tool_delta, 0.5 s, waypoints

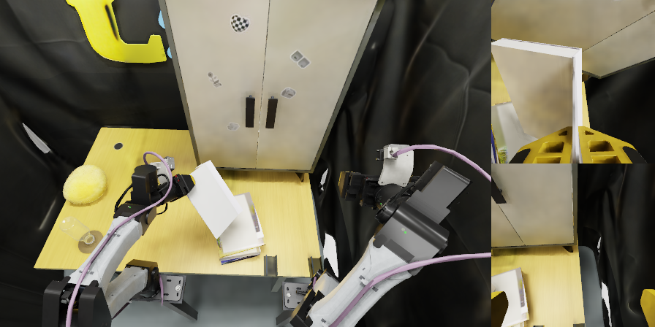R 291 504 313, 5 56 83, 100 0 -6, 94. L -165 746 446, 58 46 68, 68 -73 -9, 2. Camera 1123, 1 82 57, 100 -2 0

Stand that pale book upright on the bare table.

R500500500 L566494466497525511498
